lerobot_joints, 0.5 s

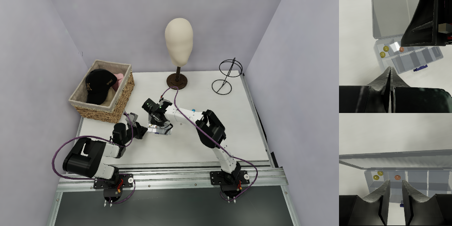R joints 52 126 102 -47 17 70, 316 81 40, 43 8 -90, -29 -93 -22, 19. L joints -16 83 9 54 23 -16, 283 145 40, 72 -61 -32, -50 -78 38, 0. Camera -170 16 945, 53 -1 -85, -3 -100 0
{"right_j1.pos": 52.3, "right_j2.pos": 126.1, "right_j3.pos": 102.1, "right_j4.pos": -46.6, "right_j5.pos": 17.4, "right_j6.pos": 69.5, "right_grip.pos": 20, "left_j1.pos": -15.9, "left_j2.pos": 82.7, "left_j3.pos": 9.2, "left_j4.pos": 53.5, "left_j5.pos": 23.5, "left_j6.pos": -15.6, "left_grip.pos": 0}

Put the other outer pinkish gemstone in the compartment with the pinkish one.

{"right_j1.pos": 47.2, "right_j2.pos": 115.5, "right_j3.pos": 97.1, "right_j4.pos": -54.0, "right_j5.pos": 12.9, "right_j6.pos": 60.4, "right_grip.pos": 24, "left_j1.pos": -15.5, "left_j2.pos": 82.9, "left_j3.pos": 9.3, "left_j4.pos": 49.8, "left_j5.pos": 22.7, "left_j6.pos": -15.3, "left_grip.pos": 0}
